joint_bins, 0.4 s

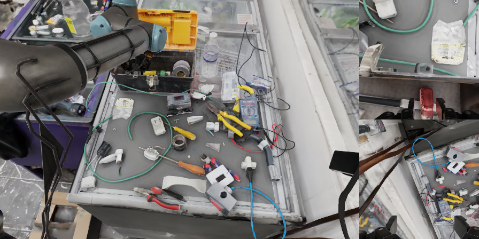R joints 77 -125 111 -104 -83 -12, 378 -223 427, 48 1 -88, -1 100 1, 88. L joints 91 -49 72 -108 -92 -24, 716 435 70, -9 -3 -100, -42 91 1, 36. Camera 145 -6 768, 51 22 -83, 40 -92 0

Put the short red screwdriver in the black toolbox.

128 128 128 128 128 128 255 128 124 122 138 128 128 105
